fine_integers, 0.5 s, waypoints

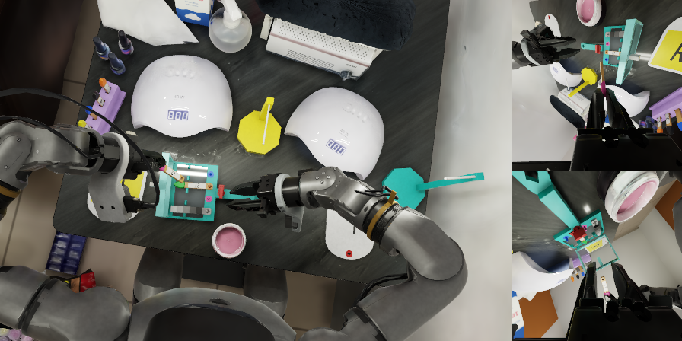R 203 -7 109, -19 80 -57, -89 10 44, 22. L 232 123 182, 13 -55 -82, -7 82 -56, 5. Camera 146 30 859, 15 -9 -99, 17 -98 11
20332,-663,10933,-14636,20380,12206,2201,23220,12295,18157,-1671,28968,-8856,525

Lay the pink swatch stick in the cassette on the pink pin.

21119,-1579,11434,-13683,19824,13249,2334,22329,8748,14777,-2503,30103,-10063,140
